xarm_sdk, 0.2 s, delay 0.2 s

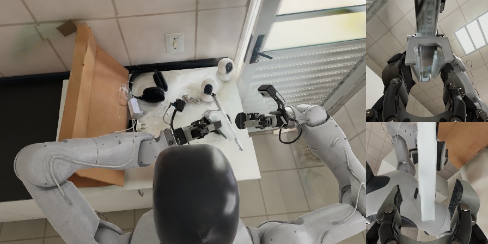R 374 -191 322, -10 99 9, 57 13 -81, 75. L 371 -106 334, 30 -95 7, -54 -11 83, 41. Camera 3 6 1107, 44 0 -90, -4 -100 -2
right.set_servo_cartesian([374.4, -191.0, 321.7, -84.0, -35.1, 2.2])
right.set_gripper_position(529)
left.set_servo_cartesian([371.0, -105.8, 334.5, 85.0, -33.4, 20.6])
left.set_gripper_position(285)

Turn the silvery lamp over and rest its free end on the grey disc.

right.set_servo_cartesian([365.7, -169.7, 316.0, -83.7, -35.8, 2.6])
right.set_gripper_position(524)
left.set_servo_cartesian([370.7, -105.8, 334.4, 85.0, -33.3, 20.5])
left.set_gripper_position(0)
